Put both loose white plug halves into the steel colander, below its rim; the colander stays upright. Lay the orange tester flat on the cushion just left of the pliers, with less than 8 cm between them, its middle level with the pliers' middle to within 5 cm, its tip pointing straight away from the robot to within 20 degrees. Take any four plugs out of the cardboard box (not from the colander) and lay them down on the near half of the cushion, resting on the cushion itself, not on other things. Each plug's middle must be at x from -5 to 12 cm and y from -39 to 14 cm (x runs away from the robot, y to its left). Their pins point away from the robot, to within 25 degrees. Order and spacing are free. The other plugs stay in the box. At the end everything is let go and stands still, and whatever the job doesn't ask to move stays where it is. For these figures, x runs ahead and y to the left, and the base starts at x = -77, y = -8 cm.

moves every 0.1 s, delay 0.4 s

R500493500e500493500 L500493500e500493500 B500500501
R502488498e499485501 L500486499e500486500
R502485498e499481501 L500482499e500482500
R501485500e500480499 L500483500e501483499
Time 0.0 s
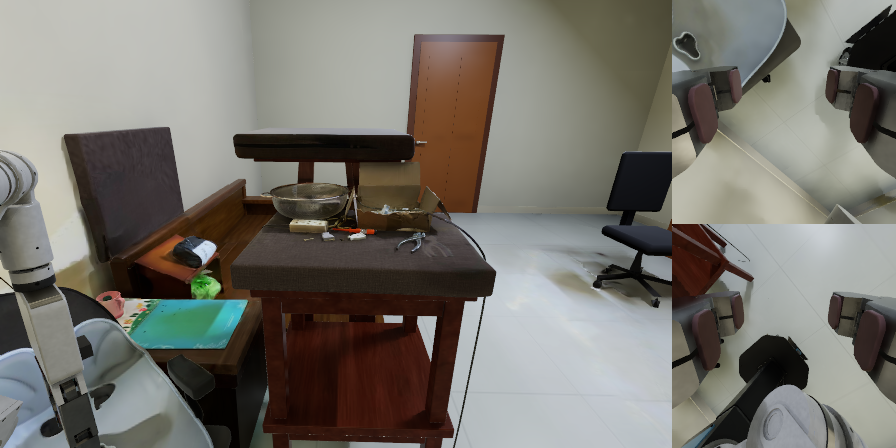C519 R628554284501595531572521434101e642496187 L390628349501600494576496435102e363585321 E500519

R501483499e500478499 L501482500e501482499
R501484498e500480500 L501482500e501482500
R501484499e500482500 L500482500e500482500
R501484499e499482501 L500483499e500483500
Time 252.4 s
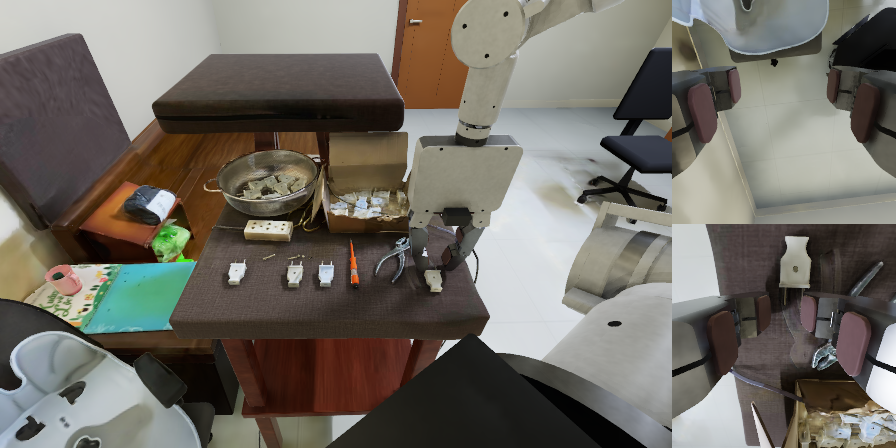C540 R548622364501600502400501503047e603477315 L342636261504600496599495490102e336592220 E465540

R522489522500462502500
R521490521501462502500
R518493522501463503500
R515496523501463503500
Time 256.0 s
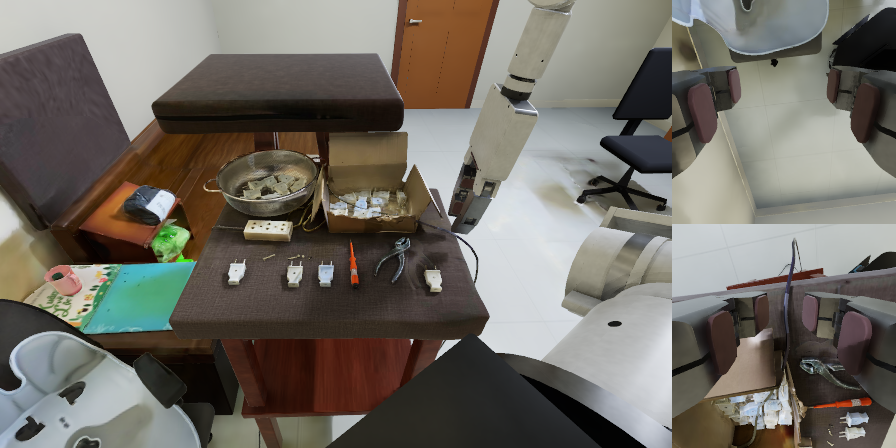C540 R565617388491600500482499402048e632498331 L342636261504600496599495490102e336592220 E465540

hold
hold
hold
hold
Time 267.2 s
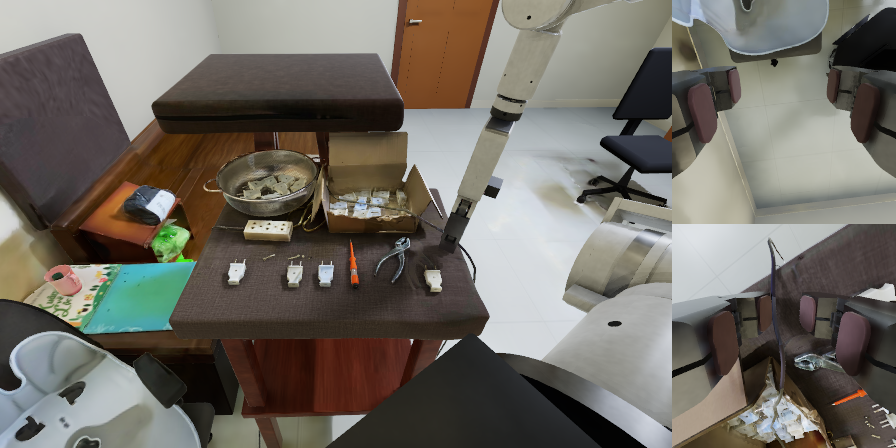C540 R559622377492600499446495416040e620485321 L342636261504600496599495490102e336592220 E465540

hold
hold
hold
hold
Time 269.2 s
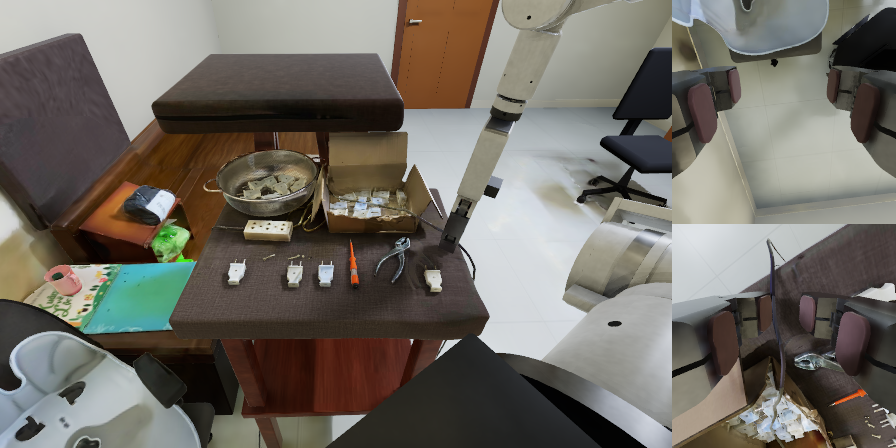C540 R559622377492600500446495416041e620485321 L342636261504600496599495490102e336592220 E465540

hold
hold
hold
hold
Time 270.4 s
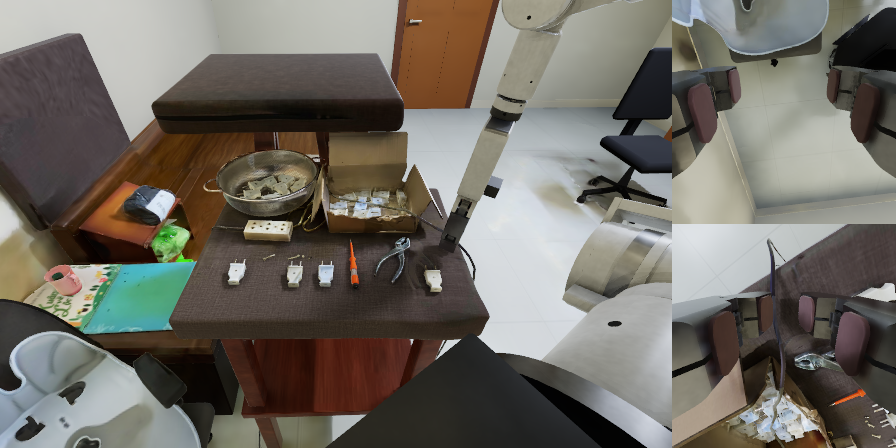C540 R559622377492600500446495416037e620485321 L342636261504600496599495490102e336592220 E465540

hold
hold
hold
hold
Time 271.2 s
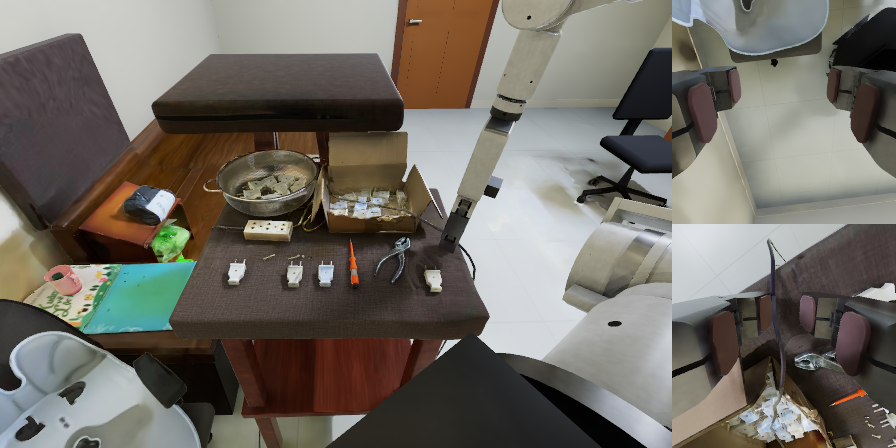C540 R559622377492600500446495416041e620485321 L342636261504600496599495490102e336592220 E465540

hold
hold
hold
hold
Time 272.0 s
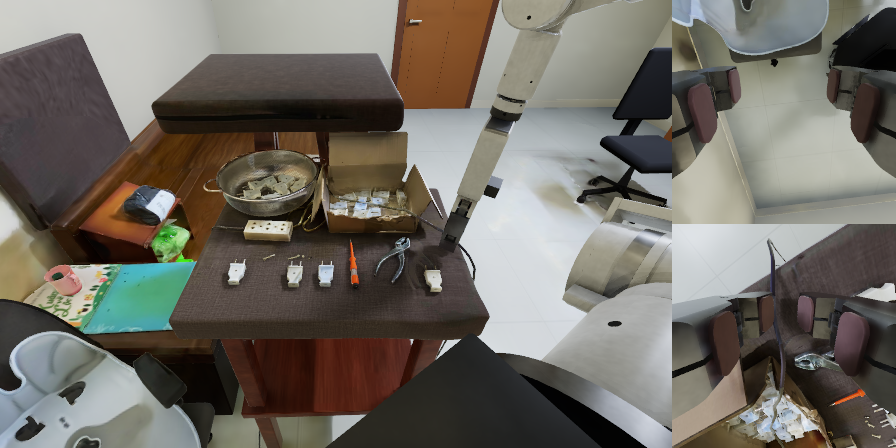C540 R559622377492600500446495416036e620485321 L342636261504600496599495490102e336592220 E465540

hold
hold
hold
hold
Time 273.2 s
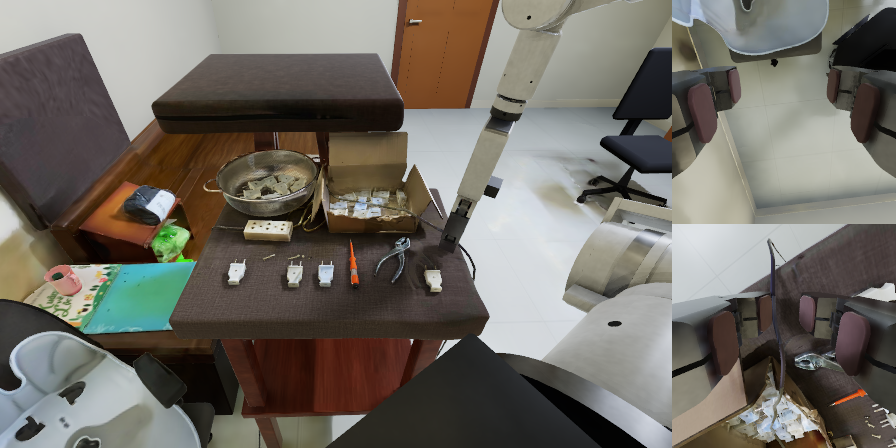C540 R559622377492600500446495416041e620485321 L342636261504600496599495490102e336592220 E465540

hold
hold
hold
hold
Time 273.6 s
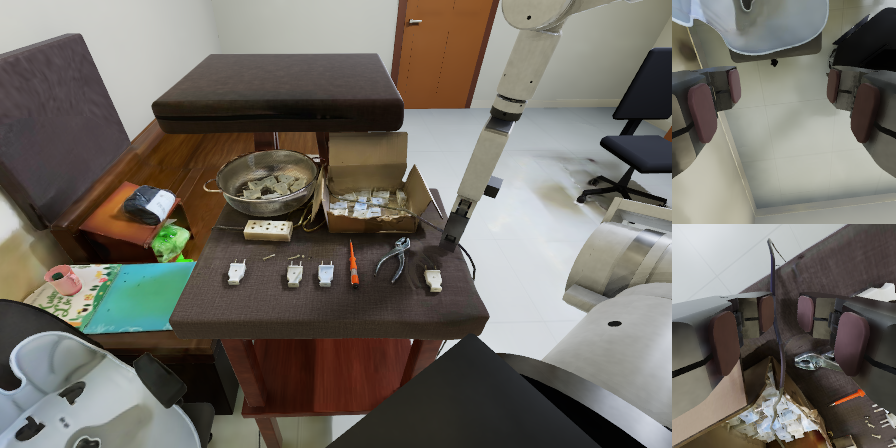C540 R559622377492600500446495416041e620485321 L342636261504600496599495490102e336592220 E465540

hold
hold
hold
hold
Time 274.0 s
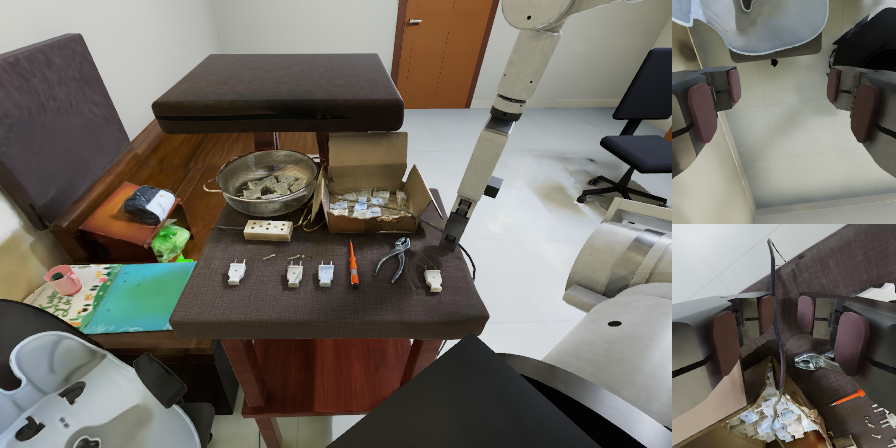C540 R559622377492600500446495416037e620485321 L342636261504600496599495490102e336592220 E465540

hold
hold
R500499500500500500505
hold
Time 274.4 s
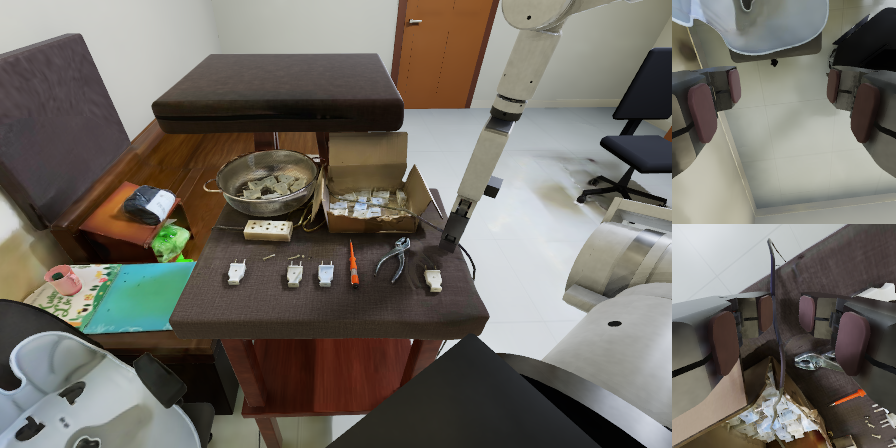C540 R559622377492600500446495416037e620485321 L342636261504600496599495490102e336592220 E465540

hold
hold
hold
R500500500500500500505
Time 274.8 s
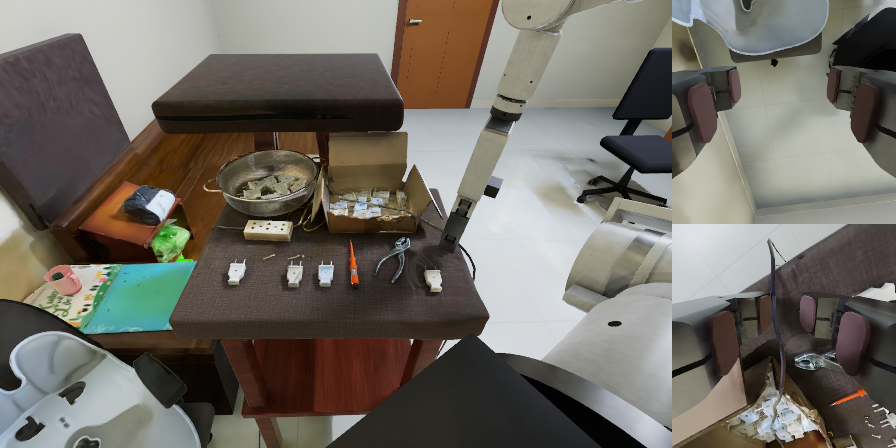C540 R559622377492600500446495416039e620485321 L342636261504600496599495490102e336592220 E465540

hold
hold
hold
hold
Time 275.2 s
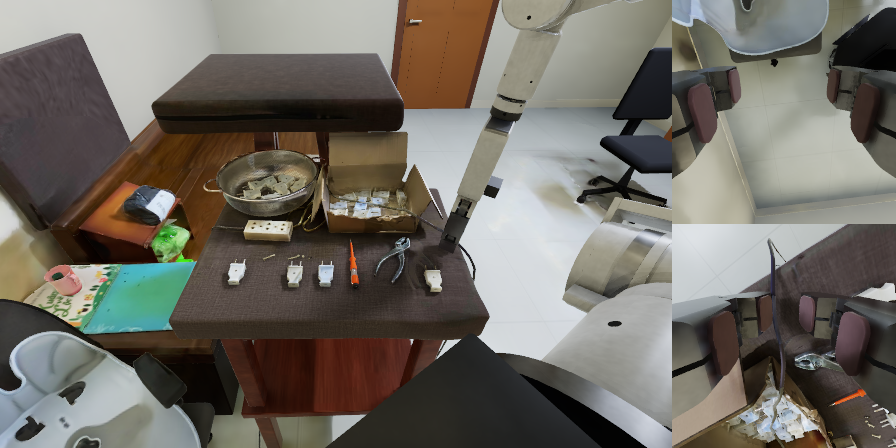C540 R559622377492600500446495416041e620485321 L342636261504600496599495490102e336592220 E465540

R500499500500500500505
hold
hold
hold
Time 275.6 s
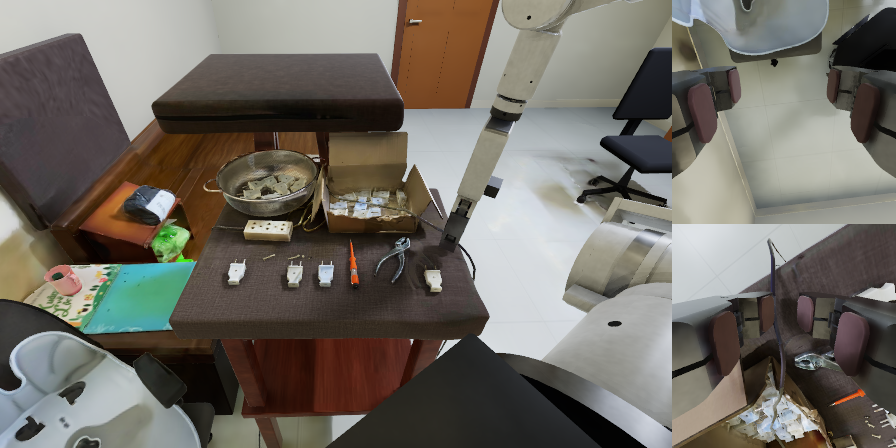C540 R559622377492600500446495416038e620485321 L342636261504600496599495490102e336592220 E465540

hold
R500500500500500500505
hold
hold
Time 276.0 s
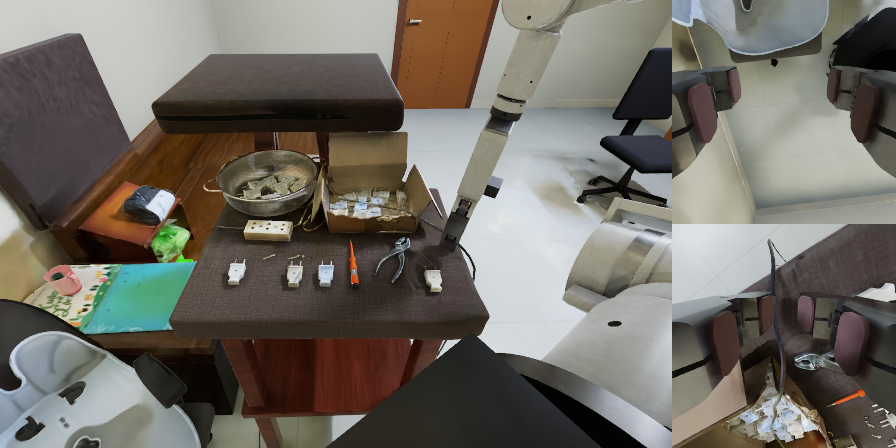C540 R559622377492600500446495416036e620485321 L342636261504600496599495490102e336592220 E465540

hold
hold
R500499500500500500505
hold
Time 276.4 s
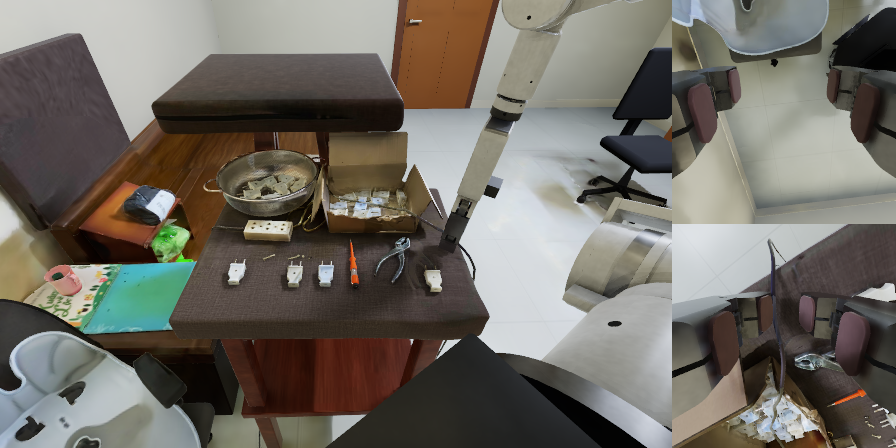C540 R559622377492600500446495416037e620485321 L342636261504600496599495490102e336592220 E465540

hold
hold
hold
R500500500500500500505
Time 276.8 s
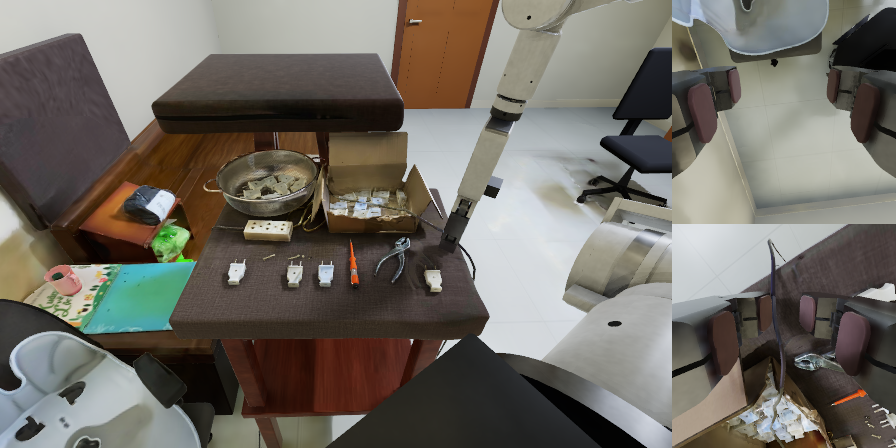C540 R559622377492600500446495416040e620485321 L342636261504600496599495490102e336592220 E465540

hold
hold
hold
hold
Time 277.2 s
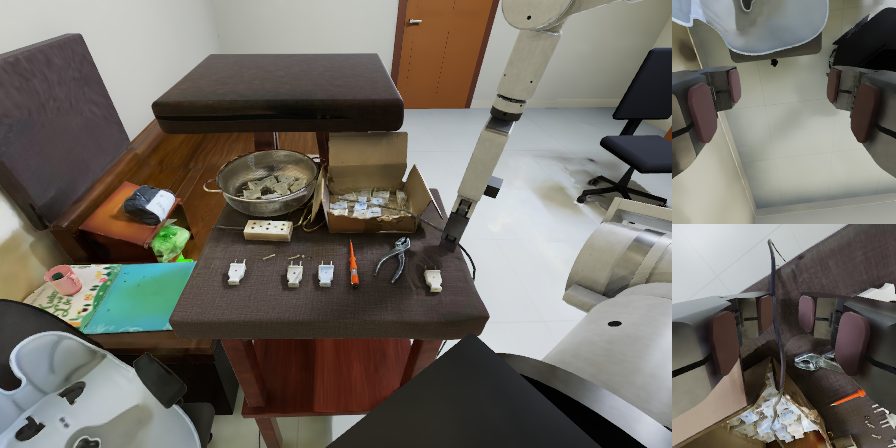C540 R559622377492600500446495416040e620485321 L342636261504600496599495490102e336592220 E465540

R500500500500500500505
hold
hold
hold
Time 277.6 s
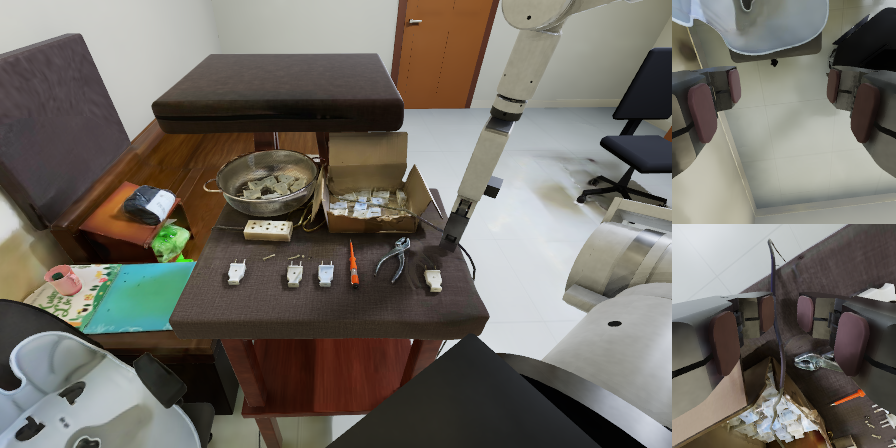C540 R559622377492600500446495416040e620485321 L342636261504600496599495490102e336592220 E465540

hold
R500499500500500500505
hold
hold
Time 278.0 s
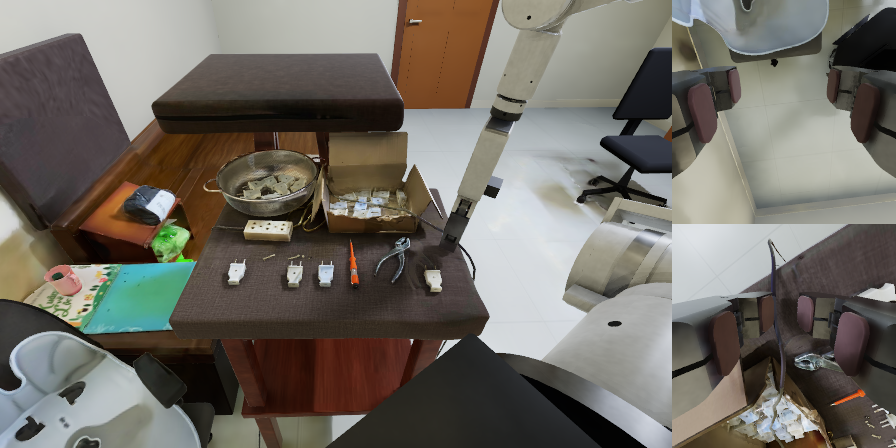C540 R559622377492600500446495416036e620485321 L342636261504600496599495490102e336592220 E465540

hold
hold
R500500500500500500505
hold
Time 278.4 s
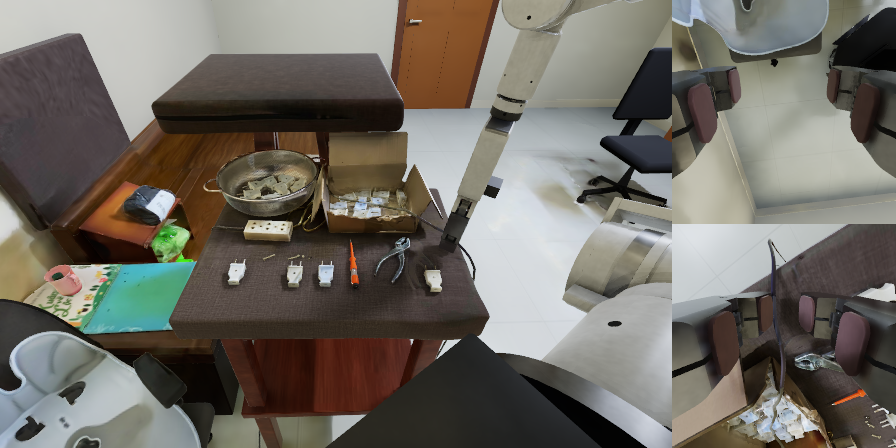C540 R559622377492600500446495416036e620485321 L342636261504600496599495490102e336592220 E465540

hold
hold
hold
R500499500500500500506
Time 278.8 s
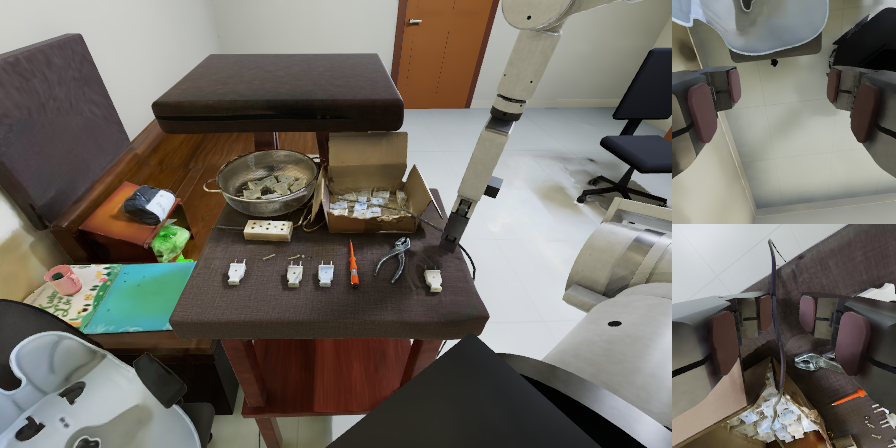C540 R559622377492600500446495416039e620485321 L342636261504600496599495490102e336592220 E465540

hold
hold
hold
hold
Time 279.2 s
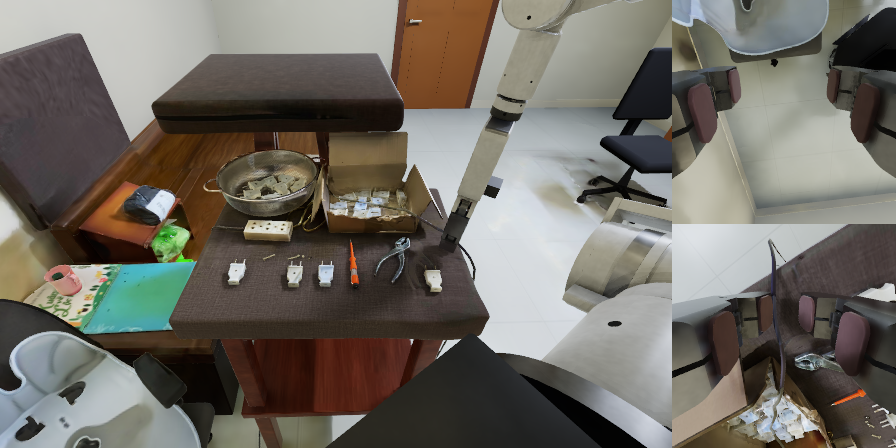C540 R559622377492600500446495416041e620485321 L342636261504600496599495490102e336592220 E465540

hold
hold
hold
hold
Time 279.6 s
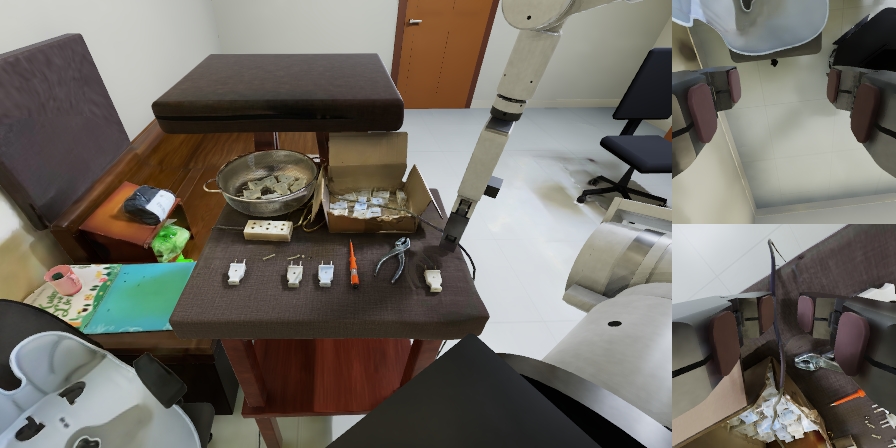C540 R559622377492600500446495416041e620485321 L342636261504600496599495490102e336592220 E465540

hold
hold
hold
hold
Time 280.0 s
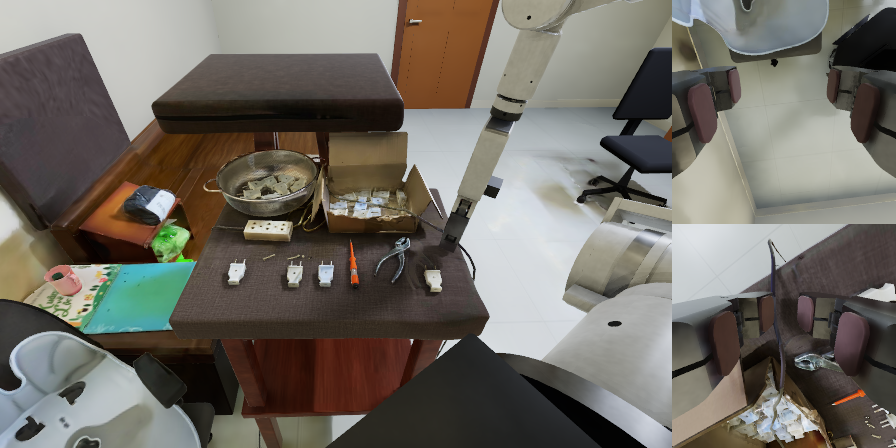C540 R559622377492600500446495416037e620485321 L342636261504600496599495490102e336592220 E465540

hold
hold
hold
hold
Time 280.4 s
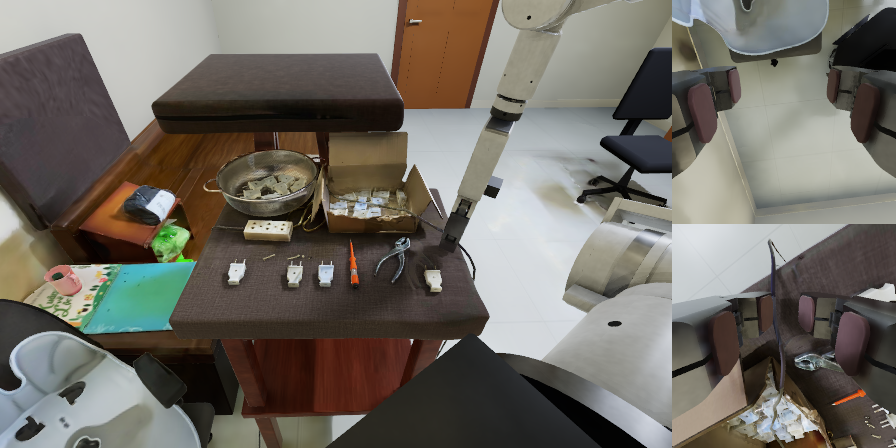C540 R559622377492600500446495416037e620485321 L342636261504600496599495490102e336592220 E465540

hold
hold
hold
R500500500500500500505
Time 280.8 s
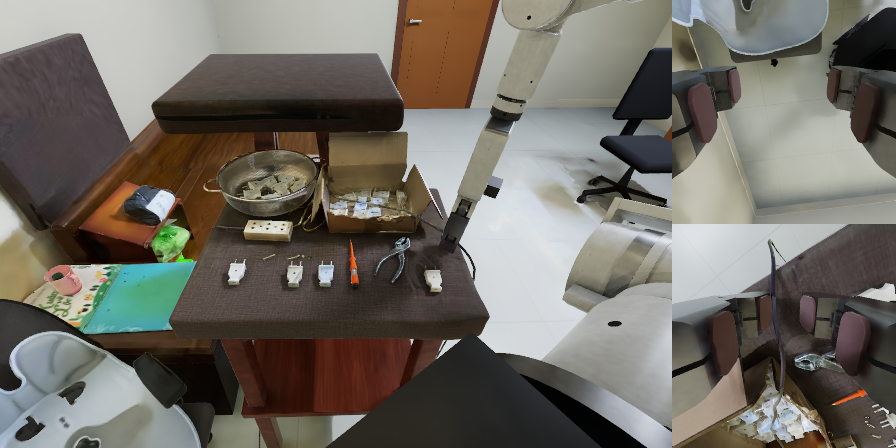C540 R559622377492600500446495416040e620485321 L342636261504600496599495490102e336592220 E465540

hold
hold
hold
hold
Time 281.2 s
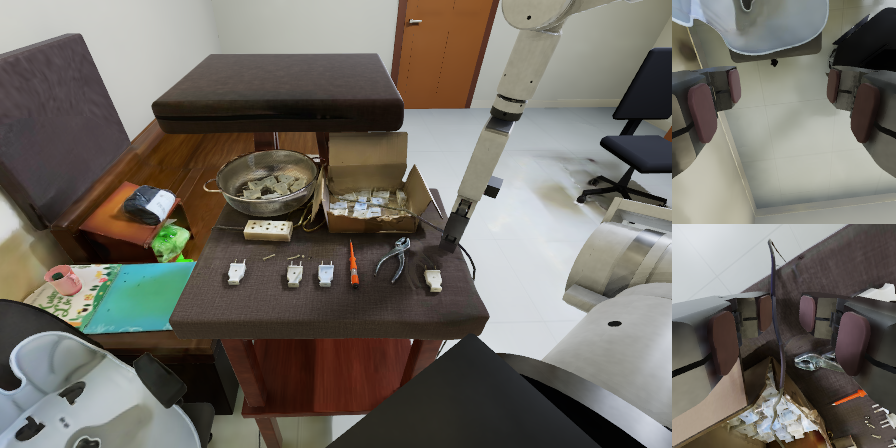C540 R559622377492600500446495416041e620485321 L342636261504600496599495490102e336592220 E465540

R500500500500500500505
hold
hold
hold
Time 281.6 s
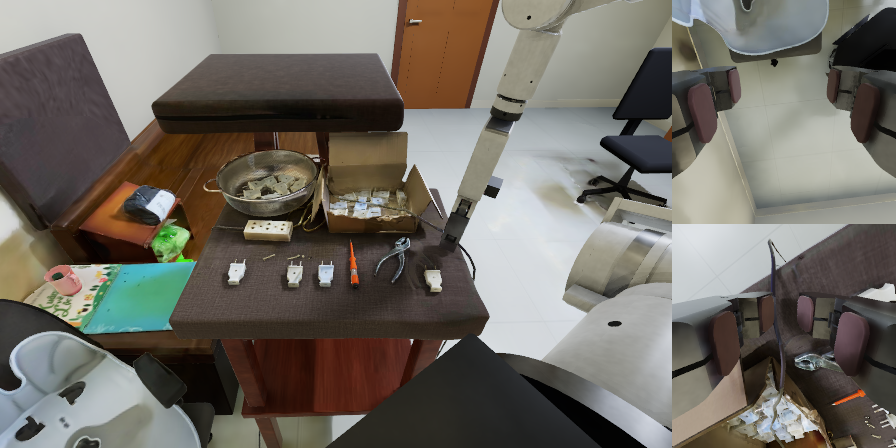C540 R559622377492600500446495416038e620485321 L342636261504600496599495490102e336592220 E465540

hold
hold
hold
hold
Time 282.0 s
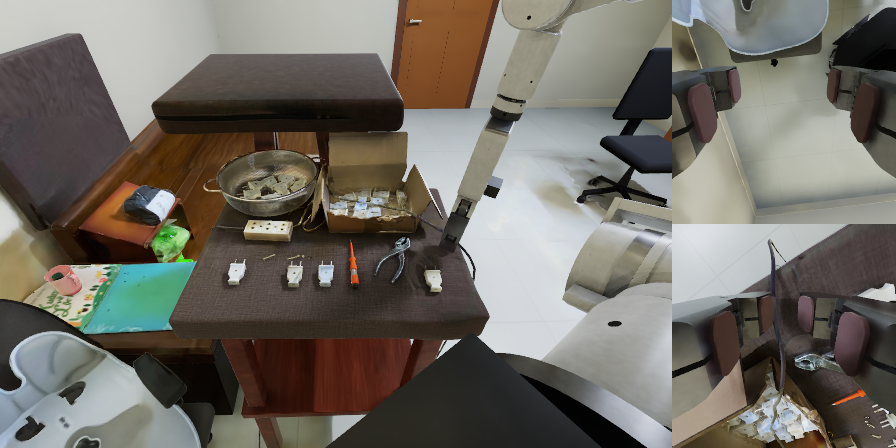C540 R559622377492600500446495416036e620485321 L342636261504600496599495490102e336592220 E465540

hold
hold
R500499500500500500505
hold
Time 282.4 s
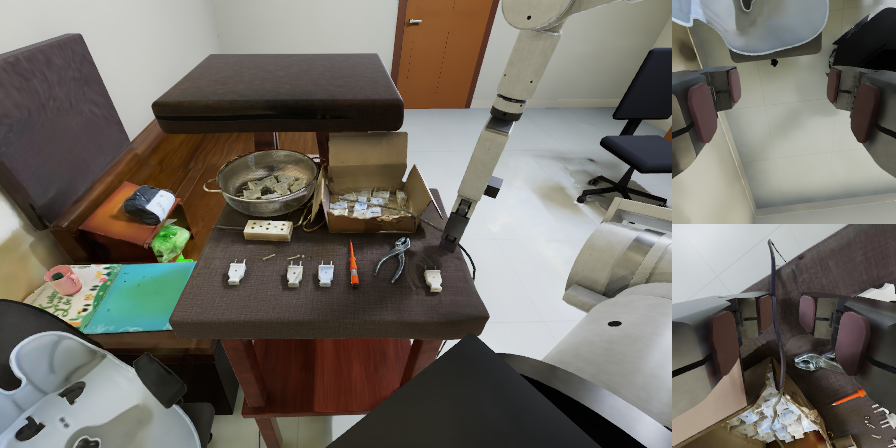C540 R559622377492600500446495416037e620485321 L342636261504600496599495490102e336592220 E465540

R501496502
R502492504
R502490504502500500500
R502489503502500500505
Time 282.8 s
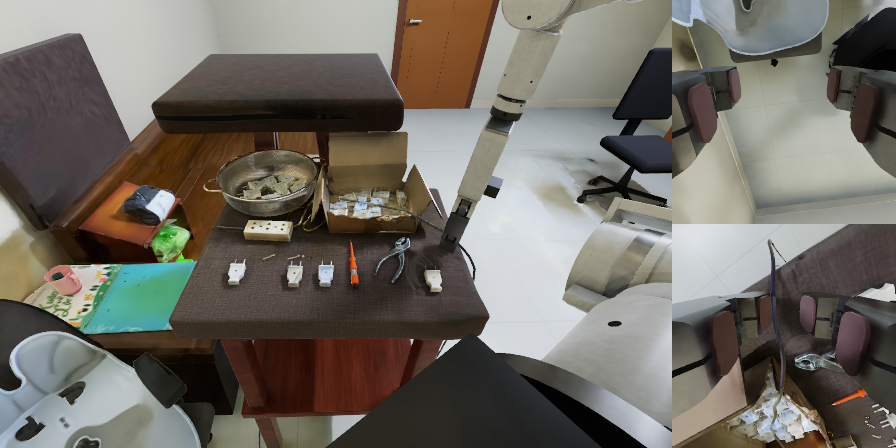C540 R559622377492600500446495416041e620485321 L342636261504600496599495490102e336592220 E465540

R501481502502500500500
R501475501503500500500e499492479
R502470494505500501500e502491468
R504466488505500500500
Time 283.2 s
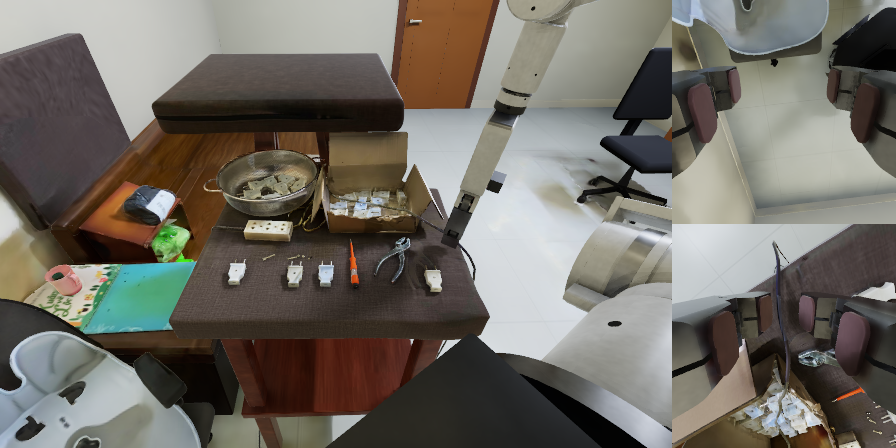C540 R560619378492600501445496416041e621485318 L342636261504600496599495490102e336592219 E465540

R505463483505500500505
R505462480506500501500
R503471485505500501500
R502480490504500500500
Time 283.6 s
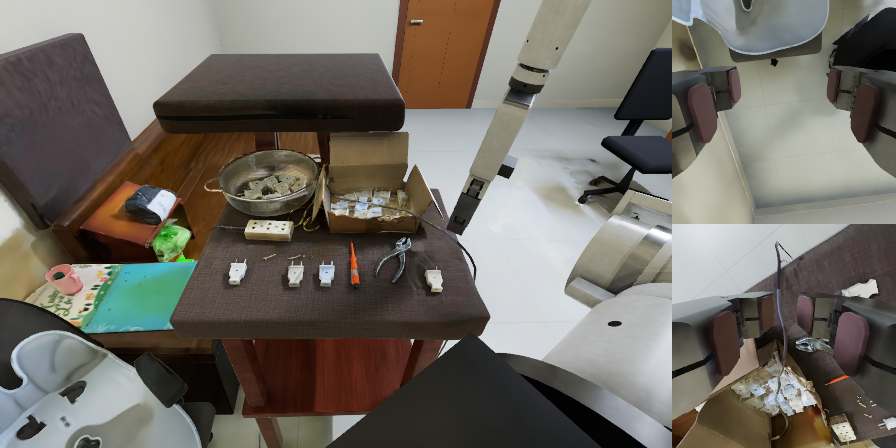C540 R561606375492599506445501416040e623483307 L342636261504600496599495490102e336592220 E465540

R501490495
R500497499500500500505
hold
hold
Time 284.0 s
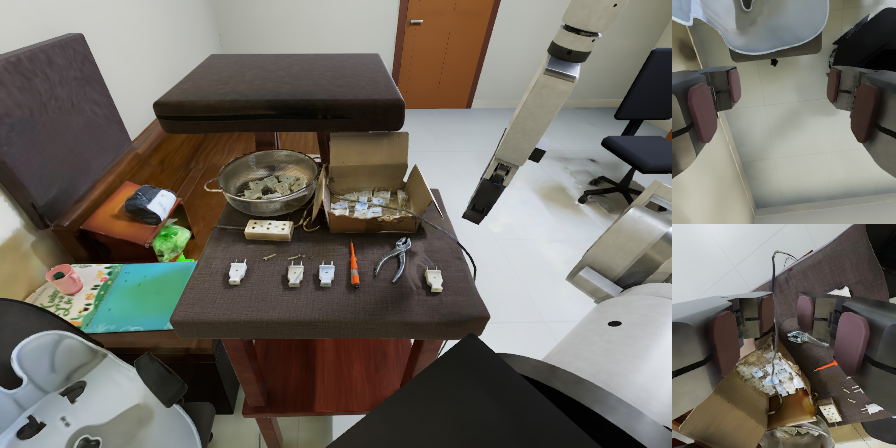C540 R563594368492599513445506416036e627484295 L342636262504600496599495490102e336592220 E465540

hold
hold
R500499500500500500505
hold
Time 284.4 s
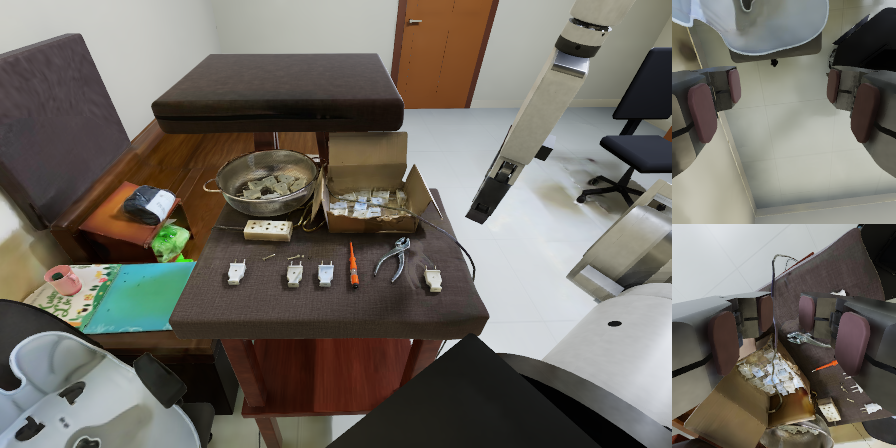C540 R563593368492599513445507416037e627484293 L342636261504600496599495490102e336592220 E465540

hold
hold
hold
R500500500500500500505
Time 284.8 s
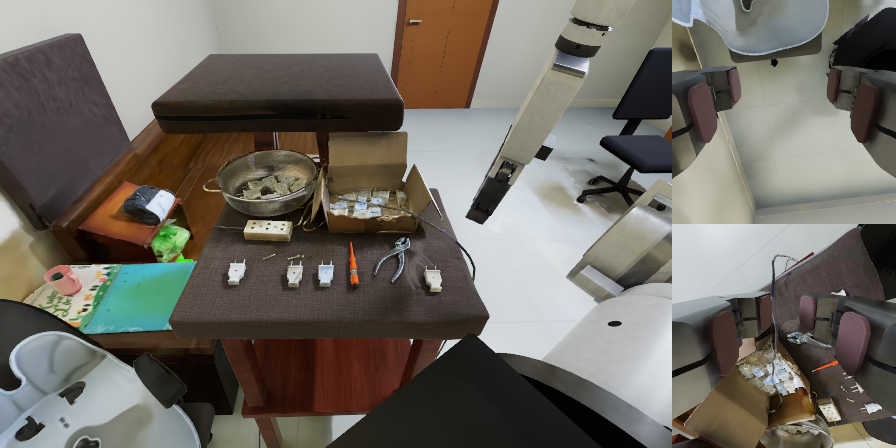C540 R563593368492599513445507416039e627484293 L342636261504600496599495490102e336592220 E465540

hold
hold
hold
hold
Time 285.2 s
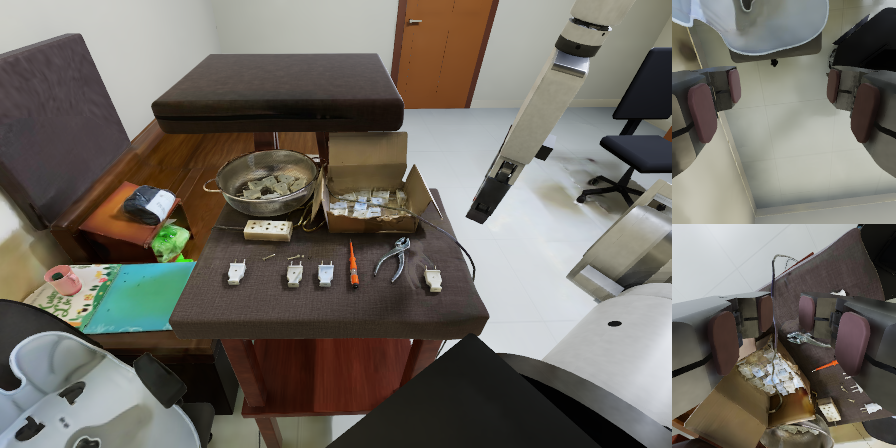C540 R563593368492599513445507416040e627484293 L342636261504600496599495490102e336592220 E465540

R500500500500500500505
R500499500500500500505
hold
hold
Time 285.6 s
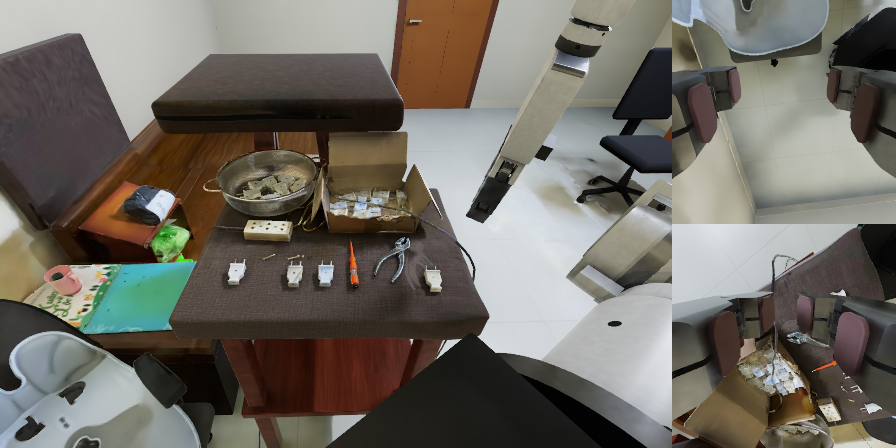C540 R563593368492599513445507416038e627484293 L342636261504600496599495490102e336592220 E465540

hold
hold
hold
hold
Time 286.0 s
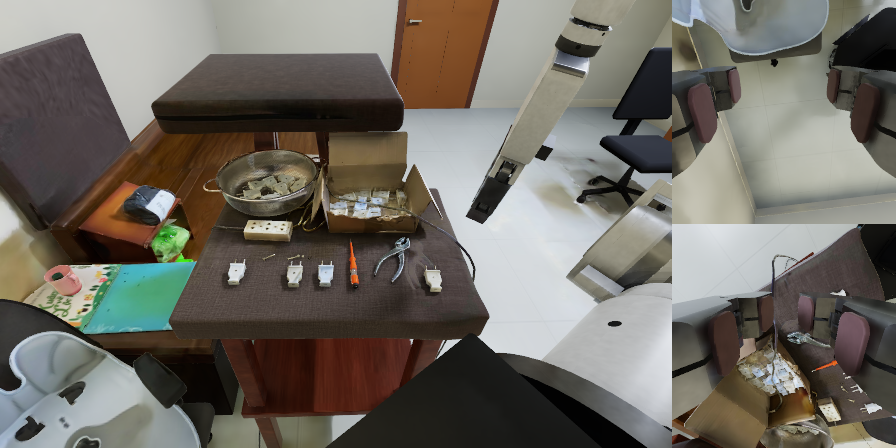C540 R563593368492599513445507416036e627484293 L342636261504600496599495490102e336592220 E465540

hold
hold
hold
hold
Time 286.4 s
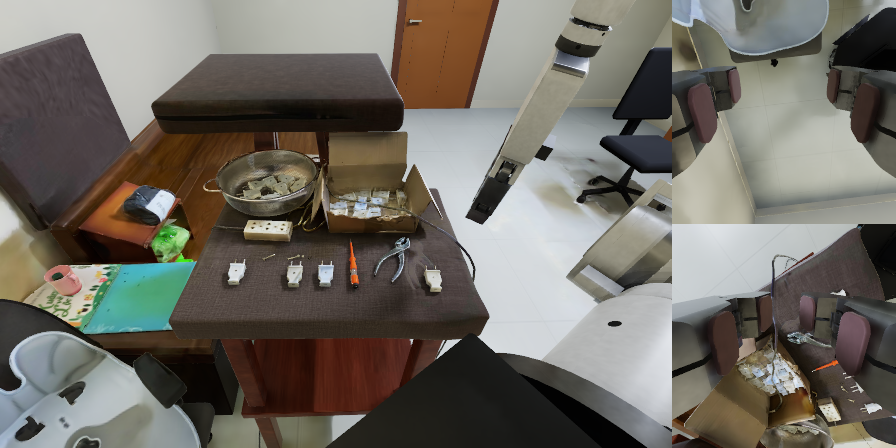C540 R563593368492599513445507416037e627484293 L342636261504600496599495490102e336592220 E465540

hold
hold
hold
hold
